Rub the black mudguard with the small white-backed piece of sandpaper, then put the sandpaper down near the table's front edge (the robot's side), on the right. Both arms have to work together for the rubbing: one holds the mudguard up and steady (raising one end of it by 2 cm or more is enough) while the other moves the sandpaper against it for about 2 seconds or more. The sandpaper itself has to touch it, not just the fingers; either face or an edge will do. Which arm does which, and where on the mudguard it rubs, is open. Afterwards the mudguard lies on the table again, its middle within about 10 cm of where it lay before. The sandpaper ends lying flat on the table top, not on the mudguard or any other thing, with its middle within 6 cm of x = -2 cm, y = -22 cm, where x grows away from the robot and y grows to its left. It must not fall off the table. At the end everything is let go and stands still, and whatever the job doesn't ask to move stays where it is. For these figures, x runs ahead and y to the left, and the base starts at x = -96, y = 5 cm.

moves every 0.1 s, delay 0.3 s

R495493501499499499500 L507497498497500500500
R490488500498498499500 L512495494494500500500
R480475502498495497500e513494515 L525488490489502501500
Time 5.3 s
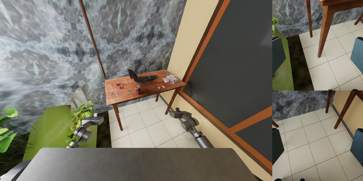C541 R602677366500568573600501499082e607637251 L407684357503564577600497499083e400640239 E500541

R472464503497493495500e515490524 L535484486484503502500
R467457505497491494500 L544478487483503501500
R464454505497491494500 L549476485481503501500
R463453505497491494500e500480544 L550475485481504502500
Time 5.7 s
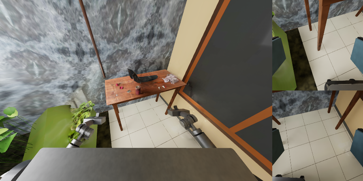C541 R595669367498570571600497505082e608635256 L415681353503575566600499497083e404640244 E500541

R462452506497490494500e501473548 L550475485481504502500e524481552
R464452506497490493500 L550475486481503501500e521475552
R462453506496491494500 L547475485481504502500
R464456505497491495500e488463544 L543477486482503502500
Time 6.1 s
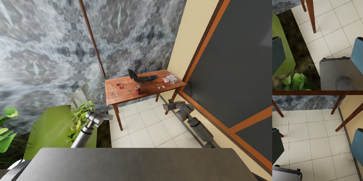C541 R579649369496574567597487520082e607628273 L437672345504591541600500492083e419635262 E500541

R467458505497492495500e494459540 L542479487483503502500
R479470504498495496500 L529485490488502501500e510476527
R486480502499496498500 L517490494493501501500e500484520
R494492499 L506496497497500501500
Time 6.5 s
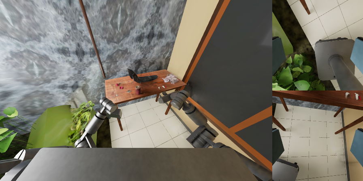C541 R564630372495578562592479534082e602614292 L456662339501599514599501487083e431624280 E500541

R499499499e506495503
R500502498e507497502
R502501499
hold
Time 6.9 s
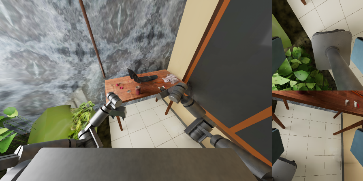C541 R558623372494580560589477540082e600606299 L464658337501600505599500485083e434617287 E500541

R500501498
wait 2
B505498503
B509496506
B514494508
B516492509
B517492510
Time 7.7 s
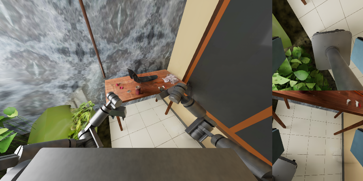C541 R558623373494579561589477539082e601605300 L464658336501600505599500485083e434617287 E500541

B517492510
B517492510
B517492510
B517492510
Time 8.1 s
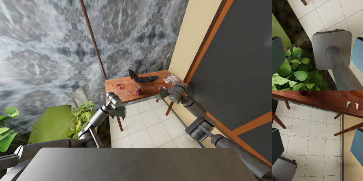C541 R558623373494579561589477539082e601605299 L464658336501600505599500485083e434617287 E500541

B517492510
B518492510
B518492509
B518492509
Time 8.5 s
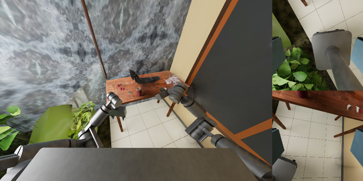C541 R558623373494579561589477539082e601605299 L464658336501600505599500485083e434617287 E500541

B517492510
B517492510
B517492510
B517492510
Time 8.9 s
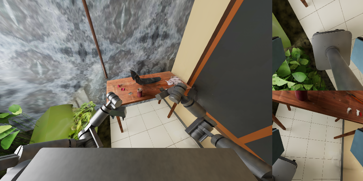C541 R558623373494579561589477539082e601605299 L464658336501600505599500485083e434617287 E500541

B517491510
B517491510
B517491510
B517492510
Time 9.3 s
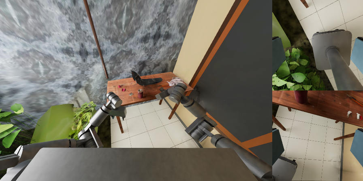C541 R558623373494579561589477539082e601605299 L464658336501600505599500485083e434617287 E500541

B517492510
B517492509
B517492509
B518492510
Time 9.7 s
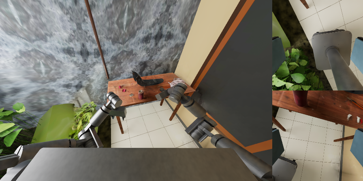C541 R558623373494579561589477539082e601605299 L464658336501600505599500485083e434617287 E500541

B518492510
B517492510
B517492510
B517492510
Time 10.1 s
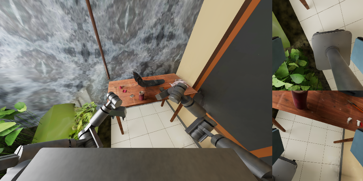C541 R558623373494579561589477539082e601605299 L464658336501600505599500485083e434617287 E500541

B517492509
B517492510
B517491510
B517491510
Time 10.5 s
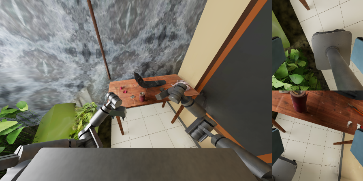C541 R558623373494579561589477539082e601605299 L464658336501600505599500485083e434617287 E500541

B517491510
B517492510
B517492510
B517492509
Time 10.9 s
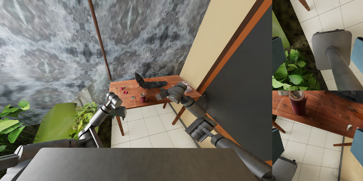C541 R558623373494579561589477539082e601605299 L464658336501600505599500485083e434617287 E500541

B517492510
B517492510
B518492510
B518492510
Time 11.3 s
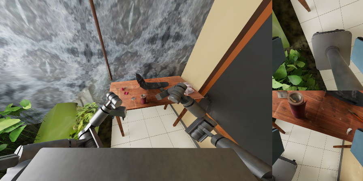C541 R558623373494579561589477539082e601605299 L464658336501600505599500485083e434617287 E500541

B518491510
B517491509
B517491509
B517492510
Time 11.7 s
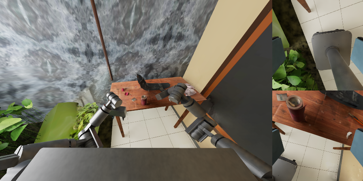C541 R558623373494579561589477539082e601605299 L464658336501600505599500485083e434617287 E500541

B517492510
B517492510
B517492510
B517492510
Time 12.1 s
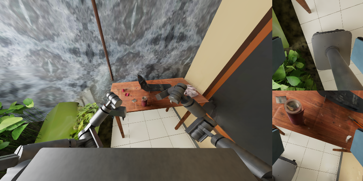C541 R558623373494579561589477539082e601605299 L464658336501600505599500485083e434617287 E500541

B517492510
B517492510
B517491510
B517491509
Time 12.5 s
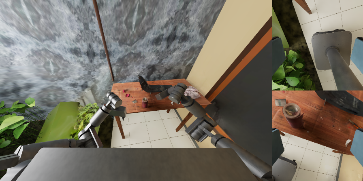C541 R558623373494579561589477539082e601605299 L464658336501600505599500485083e434617287 E500541

B517491509
B517492510
B517492510
B517492510
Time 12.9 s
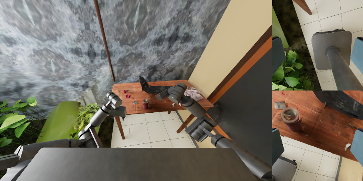C541 R558623373494579561589477539082e601605299 L464658336501600505599500485083e434617287 E500541

B517492510
B517491510
B517491510
B517491510
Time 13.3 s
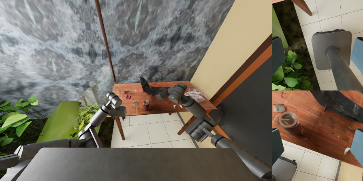C541 R558623373494579561589477539082e601605299 L464658336501600505599500485083e434617287 E500541

B517492510
B517492509
B517492509
B517492510
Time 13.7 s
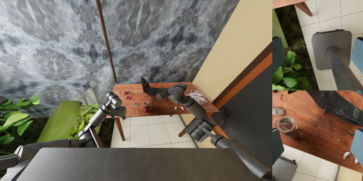C541 R558623373494579561589477539082e601605299 L464658336501600505599500485083e434617287 E500541

B517492510
B517491510
B517491510
B517491510
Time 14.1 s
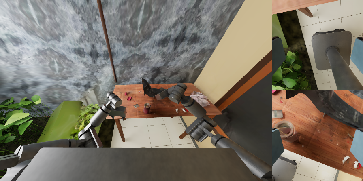C541 R558623373494579561589477539082e601605299 L464658336501600505599500485083e434617287 E500541

B517492510
B517492510
B517492509
B517491509
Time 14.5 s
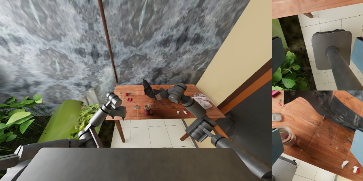C541 R558623373494579561589477539082e601605299 L464658336501600505599500485083e434617287 E500541

B517491510
B517491510
B517492510
B517492510
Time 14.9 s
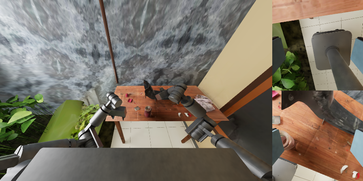C541 R558623373494579561589477539082e601605299 L464658336501600505599500485083e434617287 E500541

B517492510
B517492510
B517491509
B517491510
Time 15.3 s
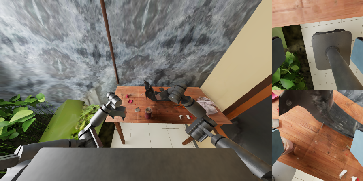C541 R558623373494579561589477539082e601605299 L464658336501600505599500485083e434617287 E500541

B517491510
B517492510
B517492510
B517492510
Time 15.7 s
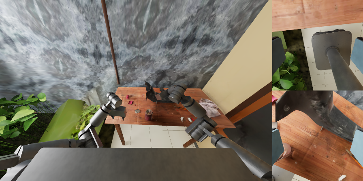C541 R558623373494579561589477539082e601605299 L464658336501600505599500485083e434617287 E500541

B517492509
B517491510
B517491510
B517491510
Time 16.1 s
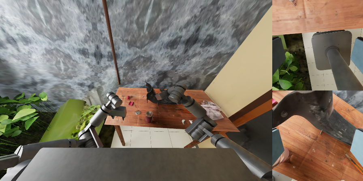C541 R558623373494579561589477539082e601605299 L464658336501600505599500485083e434617287 E500541

B517491510
B517492510
B517492510
B517492510
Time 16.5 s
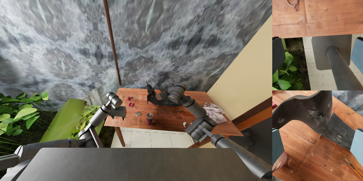C541 R558623373494579561589477539082e601605299 L464658336501600505599500485083e434617287 E500541

B517492509
B517492509
B517492509
B517492510
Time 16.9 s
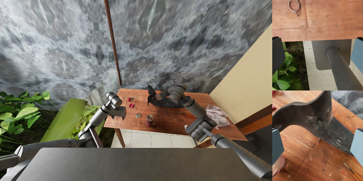C541 R558623373494579561589477539082e601605299 L464658336501600505599500485083e434617287 E500541

B517492510
B517492510
B517492510
B517492510
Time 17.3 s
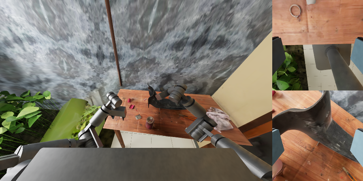C541 R558623373494579561589477539082e601605299 L464658336501600505599500485083e434617287 E500541

B517492510
B517492510
B517492510
B517492510
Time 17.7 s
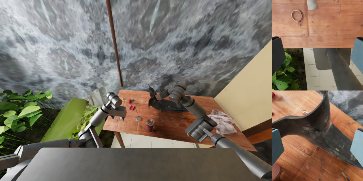C541 R558623373494579561589477539082e601605299 L464658336501600505599500485083e434617287 E500541

B517493510
B518493510
B518493509
B518493509
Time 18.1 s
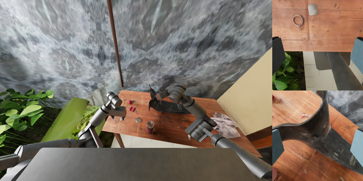C541 R558623373494579561589477539082e601605299 L464658336501600505599500485083e434617287 E500541

B518493510
B517493510
B517492510
B517492510
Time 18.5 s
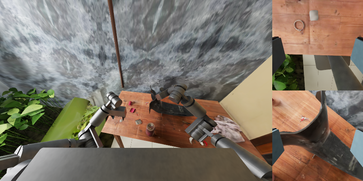C541 R558623373494579561589477539082e601605299 L464658336501600505599500485083e434617287 E500541

B517492510
B518493510
B518493510
B518493510
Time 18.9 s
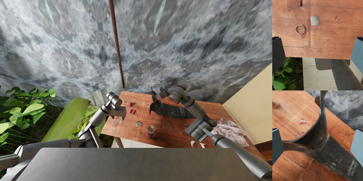C541 R558623373494579561589477539082e601605299 L464658336501600505599500485083e434617287 E500541

B518493510
B517492509
B517492509
B517492510
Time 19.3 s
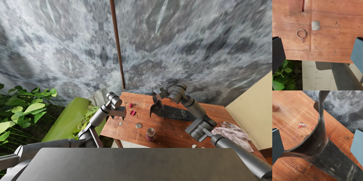C541 R558623373494579561589477539082e601605299 L464658336501600505599500485083e434617287 E500541

B517493510
B518493510
B518493510
B513495507
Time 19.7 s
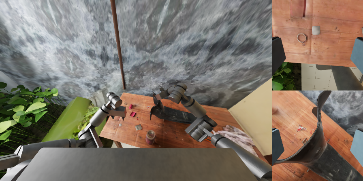C541 R558623373494579561589477539082e601605299 L464658336501600505599500485083e434617287 E500541

B508496504
hold
hold
hold
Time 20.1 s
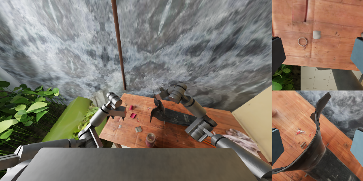C541 R558623373494579561589477539082e601605299 L464658336501600505599500485083e434617287 E500541

hold
R500504502500501500466 L500507500500500500460
R500508504500501500466 L499515500500500500460
R499516508500500500481 L498531499499500500471e481509499
R499522512500500500495e512499500 L498543499499500500489e476511498
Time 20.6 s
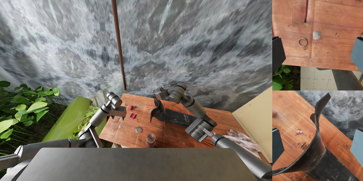C541 R558623373494579560589477539075e601606299 L464659336501600505599500485075e433617287 E500541

R500524512e513497501 L494544499500500501495
R502523513 L495543498
R501517510 L497534498e486504501
R500512506 L499525499e486499506
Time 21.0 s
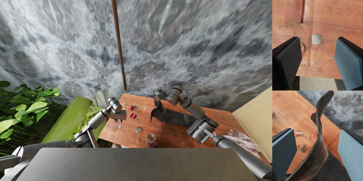C541 R557630377494579561589477539050e603606298 L463673337502600504599499486041e427621286 E500541

R500505502 L497519501
Re508494503 L499516500
Re508493504 L500509500
R501499501 Le496498504
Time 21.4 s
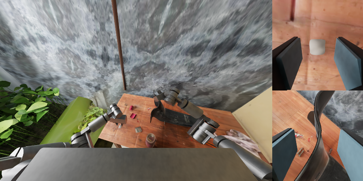C541 R558637381494579560590478538049e604606298 L463687336501600504599499486040e422623285 E500541

Le496498504
hold
hold
hold
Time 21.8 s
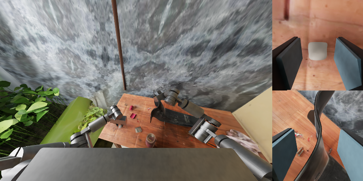C541 R558637380494580560589477539049e605605299 L463690336501600503599499485040e421623285 E500541

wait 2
R500504503 L500502502500499500500
R500508506 L500504504500498501500
R499512508 L500504503
R499516510 L500503501e493496507
R499515509500501500500 L500502500e491496508
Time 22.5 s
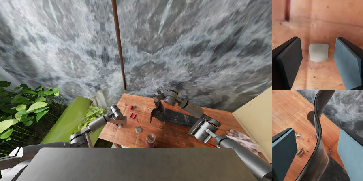C541 R558638382494579561590477538049e605605299 L462691336501600504599500486040e421623286 E500541

R499512508 L498502501
R499510507500500500493e501495503
R500508506500500500493e502494504
R502504504500500499460 L500501500500500500461
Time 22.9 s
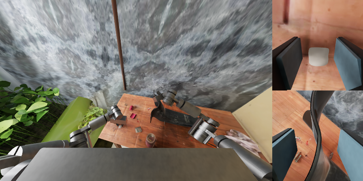C541 R558644386495579561590477537049e604605299 L463692337500600504599500487040e420621288 E500541

R501501501500500500460 L500501500500500500461
R499500500500500500472 L500500500500500500477
R500500500500500500487 L500500500500500500477
R500500500500500500487 L500500500500500500477
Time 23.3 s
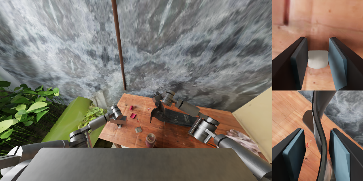C541 R557647388495579561590477538021e604604299 L463692337500600504599500487024e420621288 E500541

R500500500500500500487
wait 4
R503494499500500501490 L500496500
R505489498501500503490 L500492500
R506487499501501504490 L501484500
R507486499501501504490 L500477500
R507485499501501504490 L503470500500499497490
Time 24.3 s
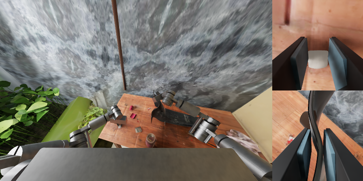C541 R558645387493579561589478539013e606604299 L463691337500600504599500487024e419621288 E500541

R507485498501500503490 L507464499500499495490
R507485498501500503490 L517466497500499489490e490497505
R507485499501501504490 L526470494500498483490e487501501
R506485499501501504490e514494501 L527474493499498480490
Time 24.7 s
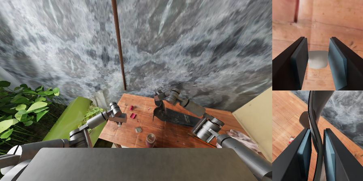C541 R560640386490578562591482538013e610604299 L464680336502600504599498487024e418620289 E500541

R506486499501500503490e513493501 L531477492499498478490
R504492500 L531478492499497478490
R501498500 L531478491499497478490
L531478491500498478490e491511486
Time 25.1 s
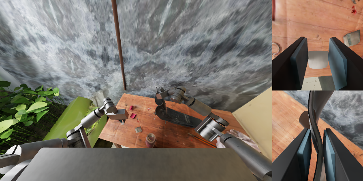C541 R563634385486577563592487537013e614603299 L475667334529596503595472490024e415621289 E500541

L531478491499498478490e490510486
L529479491499497479490
L530478491499497479490
L531478490499498478490
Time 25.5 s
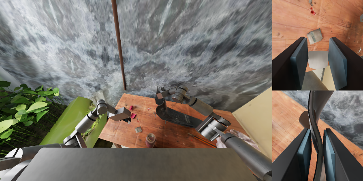C541 R563633385485576563592488537013e616602299 L489657330560580504580440494024e413627282 E500541

L531478491499498478490e498510481
L531478491498498478490e498509483
L529479491499498479490
L529480491499497479490
